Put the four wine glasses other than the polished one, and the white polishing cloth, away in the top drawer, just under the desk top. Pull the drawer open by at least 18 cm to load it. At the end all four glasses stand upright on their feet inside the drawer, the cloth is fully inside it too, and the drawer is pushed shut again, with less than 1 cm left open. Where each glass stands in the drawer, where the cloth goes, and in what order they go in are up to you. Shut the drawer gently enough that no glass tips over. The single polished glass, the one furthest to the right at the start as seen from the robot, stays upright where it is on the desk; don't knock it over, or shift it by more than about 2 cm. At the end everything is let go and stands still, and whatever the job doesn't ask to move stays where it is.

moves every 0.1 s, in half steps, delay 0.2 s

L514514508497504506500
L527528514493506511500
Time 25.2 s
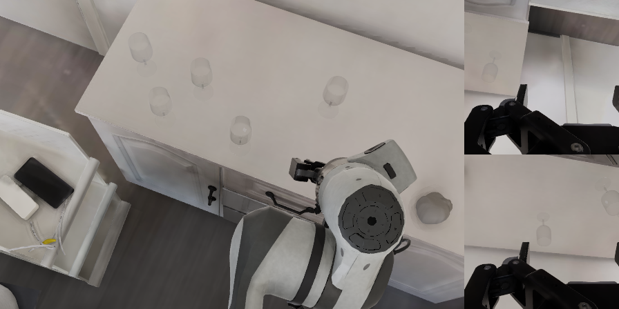C569 R547709322507588546402497520087e504662178 L372703355510587548402501518088e354662206

L555552530487510521500
L569564543487514529500
L585578546484518532500
L586582545484520532500
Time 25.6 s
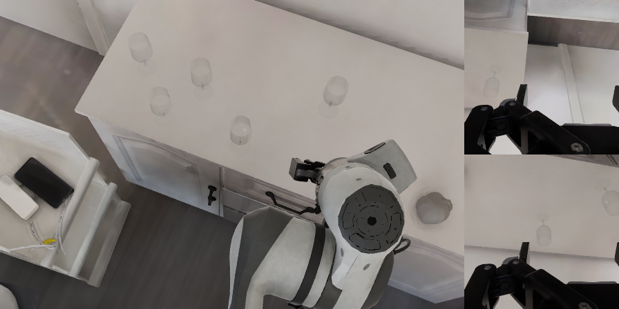C569 R547709322507588546402497520087e504662178 L379711358503591542404492525088e356656213

L587584537487520533500
L588584532490522531500
L588586523492524530500
L587586519493526527500
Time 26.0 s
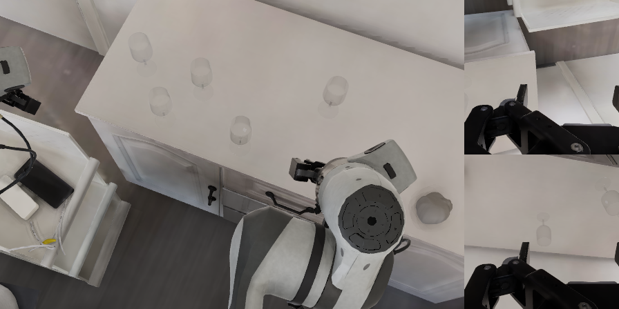C569 R547709322507588546402497520087e504662178 L400732367485593532415471544088e365640239

L589588510496530525500
L592592502500532523500
L587590491502534520460
L590588484504536519460
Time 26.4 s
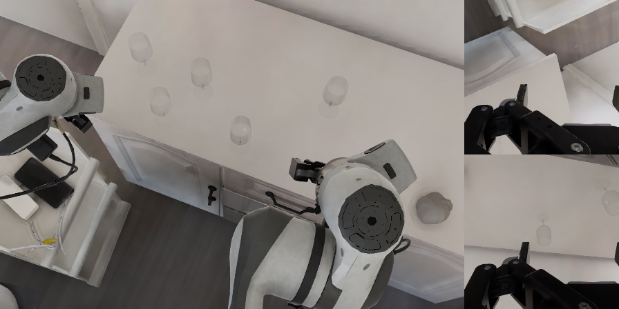C569 R547709322507588546402497520087e504662178 L416748368475591532432460561088e373636258

L591584477505538516460
L593584473505538513460
L596580467505540509460
L595578465506540506467
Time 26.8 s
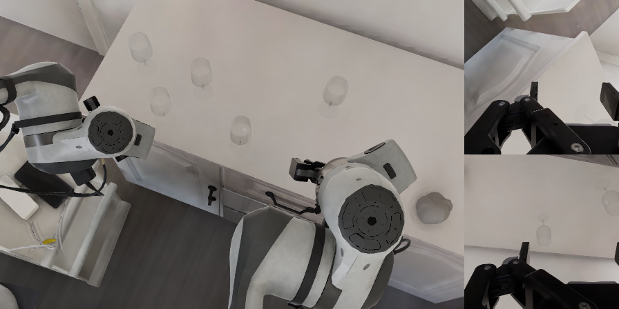C569 R547709322507588546402497520087e504662178 L437769362474587542460451577058e382638278

L597574460508540502476
L599574459507540500485
L601570459506538499494
L604568460504536495500
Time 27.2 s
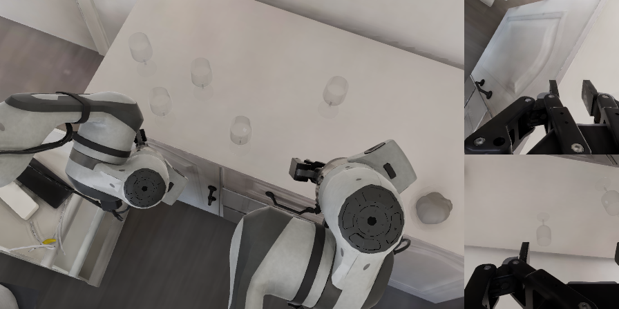C569 R547709322507588546402497520087e504662178 L455783354485585551484447583027e389643292

L608564463505536493500
L608562463504536491500
L612560465503534489500
L614560466502532487500
